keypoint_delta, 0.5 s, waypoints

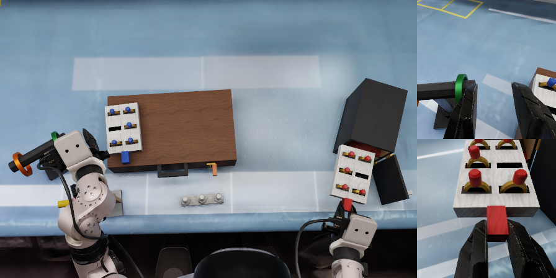R 289 844 84, 23 45 86, 96 2 -26, 16. L -270 783 220, -42 47 77, 88 0 48, 33. Camera 940, 0 96 27, 100 0 0

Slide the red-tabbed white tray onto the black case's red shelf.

R506504501528506491496505498 L500500500
